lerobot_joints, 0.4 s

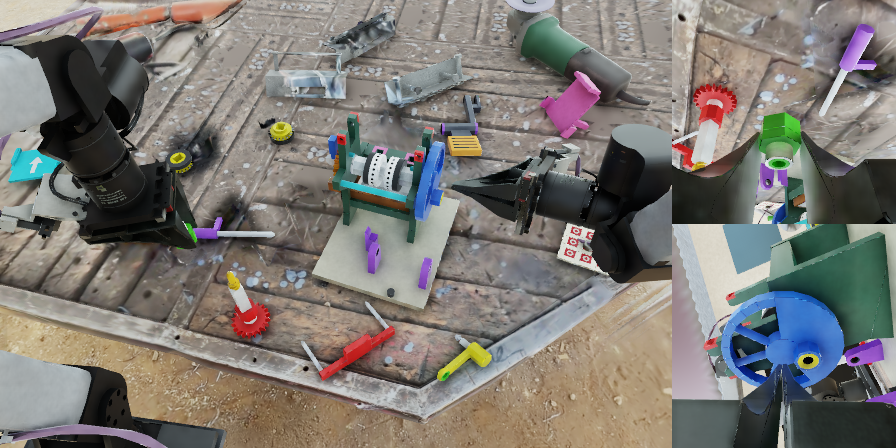R joints 11 118 39 68 -56 101, 350 -65 103, 38 92 -11, -37 4 -93, 0. L joints 3 78 58 -67 0 -104, 236 277 108, 5 1 -100, 95 29 5, 28. Camera -82 1 558, 61 15 -78, 15 -99 -8
{"right_j1.pos": 11.3, "right_j2.pos": 117.9, "right_j3.pos": 39.0, "right_j4.pos": 67.6, "right_j5.pos": -55.6, "right_j6.pos": 101.1, "right_grip.pos": 0, "left_j1.pos": 2.8, "left_j2.pos": 77.5, "left_j3.pos": 57.6, "left_j4.pos": -67.3, "left_j5.pos": -0.1, "left_j6.pos": -104.4, "left_grip.pos": 32}

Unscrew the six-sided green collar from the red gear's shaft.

{"right_j1.pos": 11.3, "right_j2.pos": 117.9, "right_j3.pos": 39.0, "right_j4.pos": 67.6, "right_j5.pos": -55.6, "right_j6.pos": 101.1, "right_grip.pos": 0, "left_j1.pos": 7.8, "left_j2.pos": 86.6, "left_j3.pos": 46.9, "left_j4.pos": -51.0, "left_j5.pos": -2.0, "left_j6.pos": -103.3, "left_grip.pos": 0}
